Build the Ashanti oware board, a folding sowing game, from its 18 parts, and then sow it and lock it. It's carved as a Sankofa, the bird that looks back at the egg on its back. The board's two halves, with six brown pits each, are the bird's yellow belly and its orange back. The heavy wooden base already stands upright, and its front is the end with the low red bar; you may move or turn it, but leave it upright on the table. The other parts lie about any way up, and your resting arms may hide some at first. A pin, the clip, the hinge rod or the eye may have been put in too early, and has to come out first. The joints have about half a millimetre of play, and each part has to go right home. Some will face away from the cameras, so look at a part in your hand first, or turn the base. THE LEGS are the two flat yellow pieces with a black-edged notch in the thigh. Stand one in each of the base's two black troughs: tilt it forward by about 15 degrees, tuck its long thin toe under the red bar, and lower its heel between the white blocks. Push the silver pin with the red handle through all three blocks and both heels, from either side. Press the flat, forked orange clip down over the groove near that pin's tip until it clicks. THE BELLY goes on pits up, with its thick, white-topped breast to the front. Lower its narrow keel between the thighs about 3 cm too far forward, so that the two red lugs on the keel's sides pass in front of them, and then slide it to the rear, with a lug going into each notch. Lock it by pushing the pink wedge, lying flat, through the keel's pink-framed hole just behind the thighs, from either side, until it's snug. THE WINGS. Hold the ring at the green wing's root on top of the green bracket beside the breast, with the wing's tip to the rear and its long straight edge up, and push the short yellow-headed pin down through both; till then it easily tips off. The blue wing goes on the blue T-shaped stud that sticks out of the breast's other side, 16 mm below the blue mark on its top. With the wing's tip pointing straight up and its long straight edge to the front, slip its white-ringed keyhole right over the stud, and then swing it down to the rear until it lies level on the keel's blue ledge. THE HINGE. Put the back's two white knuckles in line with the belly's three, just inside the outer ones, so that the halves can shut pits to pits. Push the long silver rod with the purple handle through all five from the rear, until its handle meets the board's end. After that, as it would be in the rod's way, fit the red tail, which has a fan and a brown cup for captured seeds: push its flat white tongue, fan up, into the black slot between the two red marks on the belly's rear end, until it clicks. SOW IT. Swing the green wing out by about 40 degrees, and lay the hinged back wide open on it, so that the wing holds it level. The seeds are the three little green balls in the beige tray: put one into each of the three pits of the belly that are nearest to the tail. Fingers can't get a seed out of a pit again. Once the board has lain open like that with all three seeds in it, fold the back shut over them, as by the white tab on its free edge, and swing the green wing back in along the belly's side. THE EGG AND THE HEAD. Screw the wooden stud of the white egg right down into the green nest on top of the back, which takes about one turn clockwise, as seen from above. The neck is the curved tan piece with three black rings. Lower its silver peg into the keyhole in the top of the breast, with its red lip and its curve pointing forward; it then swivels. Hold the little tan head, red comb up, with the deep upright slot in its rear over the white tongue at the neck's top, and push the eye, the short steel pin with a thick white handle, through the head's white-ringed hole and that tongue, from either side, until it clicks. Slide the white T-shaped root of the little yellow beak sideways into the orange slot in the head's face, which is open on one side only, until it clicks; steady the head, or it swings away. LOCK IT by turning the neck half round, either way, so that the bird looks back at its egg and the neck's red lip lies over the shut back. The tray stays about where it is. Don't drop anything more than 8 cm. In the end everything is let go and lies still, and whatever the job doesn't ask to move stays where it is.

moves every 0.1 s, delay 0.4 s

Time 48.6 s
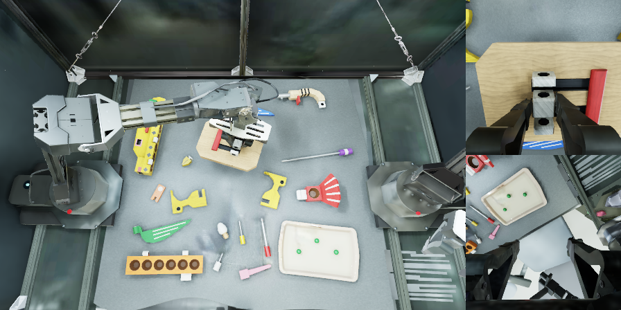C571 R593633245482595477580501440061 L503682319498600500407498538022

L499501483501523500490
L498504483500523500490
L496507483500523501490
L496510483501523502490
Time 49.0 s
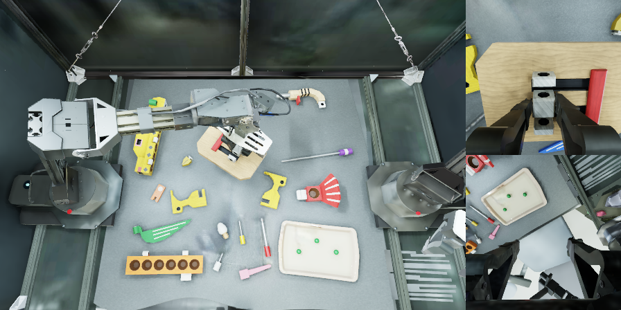C571 R593633245482595477580501440061 L504680313499600501421499562022

L496511482501523502490
L496513482501523502490
L496515483500523501490
L495518484500522501490
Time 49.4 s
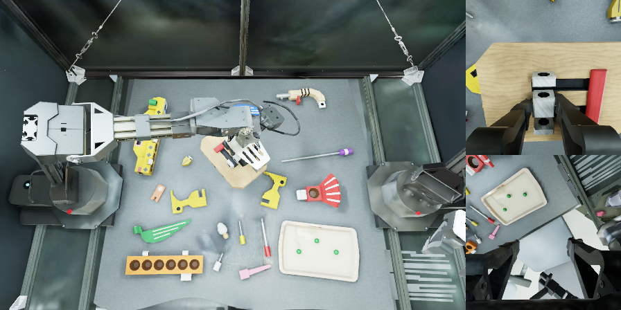C571 R593633245482595477580501440061 L504680308500600501442500581022

L496519485501522501490
L495523486501520502490
L495525486501519502490
L494529488500517502490
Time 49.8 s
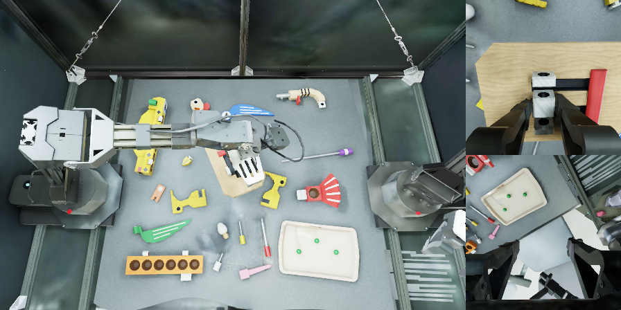C571 R593633245482595477580501440061 L503683302500600501467499595022

L494534490500515502490
L494528494501509502490
L493530496501505503490
L493531497500504504490
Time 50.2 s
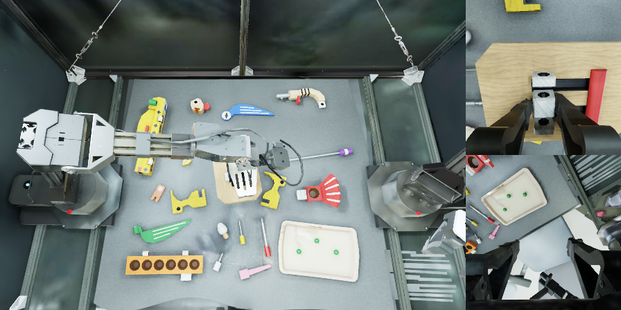C571 R593633245482595477580501440061 L503688297501600501491499600022

L493530498500504504490
L493531499500503505490
L492531499500502505490
L493528498500501505490
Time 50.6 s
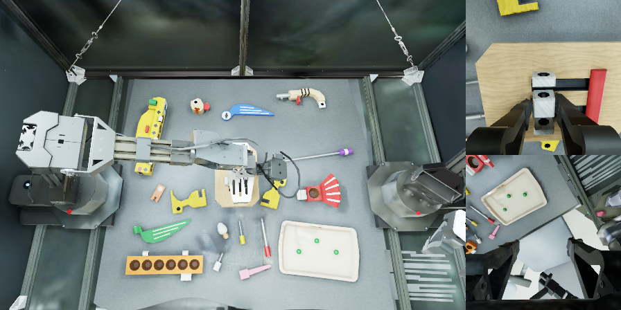C571 R593633245482595477580501440061 L503693295503600501499499600022

L493527499500501505490
L493527499500501505490
L493526499500501505490
L492527499500501505490
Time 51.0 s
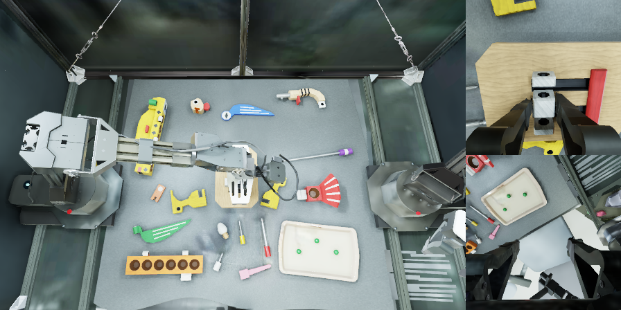C571 R593633245482595477580501440061 L503696295503600501500499600022

L492527498500501504490
L492527499500501505490
L492524499500501505490
L492521498500501505490
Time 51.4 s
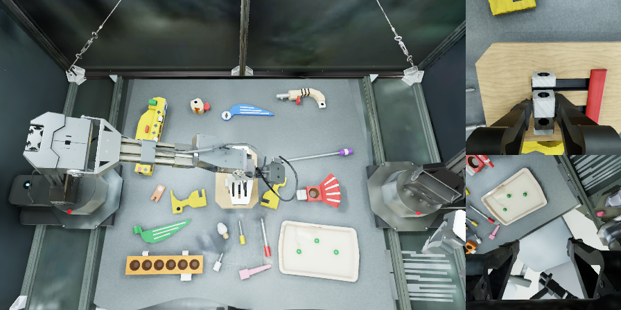C571 R593633245482595477580501440061 L503698295503600501500499600022

L492520499500501505490
L492520499500501505490
L492520499500501505490
L494515499500501503490
